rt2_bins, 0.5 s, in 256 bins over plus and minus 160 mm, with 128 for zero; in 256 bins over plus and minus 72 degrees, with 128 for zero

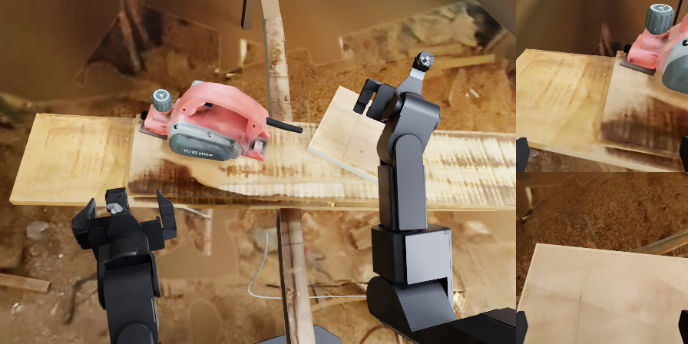R 530 -312 135, 60 -39 -70, -58 -82 -5, 99. L 446 224 110, 93 -2 -36, -3 -100 -3, 99. Camera 170 155 694, 42 -24 -87, -28 -95 13

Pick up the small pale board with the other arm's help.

0 142 116 131 131 135 118 2 128 128 128 128 128 128 2
